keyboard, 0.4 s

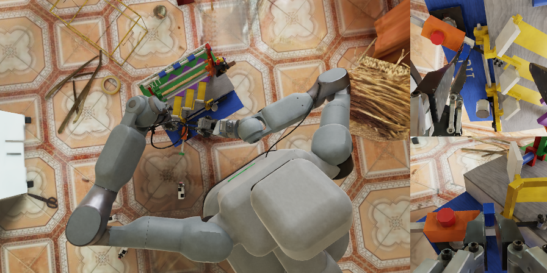R -79 1177 112, -85 51 12, 14 0 99, 10. L -123 1108 136, 24 97 5, -37 4 93, 69. Camera 1533, 0 100 5, 100 0 0

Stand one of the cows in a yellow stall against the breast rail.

R> d1 r1 z15
